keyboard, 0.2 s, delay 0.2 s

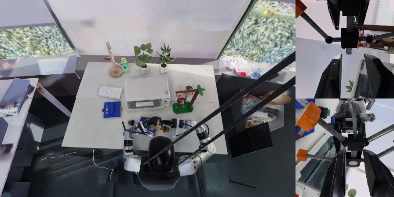R 82 952 342, -94 30 19, -33 -93 -17, 19. L 51 965 371, 85 -35 40, 32 93 16, 25. Camera 1137, -1 88 47, 100 1 0

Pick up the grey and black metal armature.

R> x19 L> d3 r1 w1
